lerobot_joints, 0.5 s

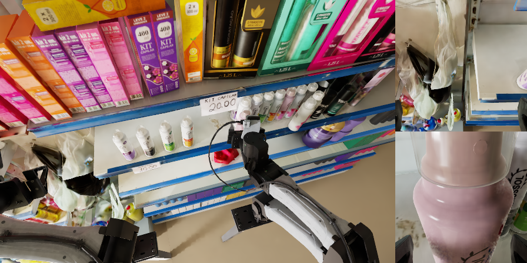R joints 14 40 17 6 27 8, 290 -257 85, 94 -23 -26, -24 -97 0, 81. L joints 70 65 88 -86 51 56, 190 388 253, 83 0 -56, 1 -100 1, 98. Camera -81 18 707, 53 -14 -84, -25 -97 0
{"right_j1.pos": 14.2, "right_j2.pos": 39.9, "right_j3.pos": 16.7, "right_j4.pos": 5.8, "right_j5.pos": 27.2, "right_j6.pos": 7.6, "right_grip.pos": 83, "left_j1.pos": 70.1, "left_j2.pos": 65.3, "left_j3.pos": 88.3, "left_j4.pos": -86.0, "left_j5.pos": 51.0, "left_j6.pos": 56.0, "left_grip.pos": 100}

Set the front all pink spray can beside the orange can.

{"right_j1.pos": 14.1, "right_j2.pos": 39.9, "right_j3.pos": 16.7, "right_j4.pos": 6.2, "right_j5.pos": 27.0, "right_j6.pos": 7.4, "right_grip.pos": 42, "left_j1.pos": 70.1, "left_j2.pos": 65.3, "left_j3.pos": 88.3, "left_j4.pos": -86.0, "left_j5.pos": 51.0, "left_j6.pos": 56.0, "left_grip.pos": 100}
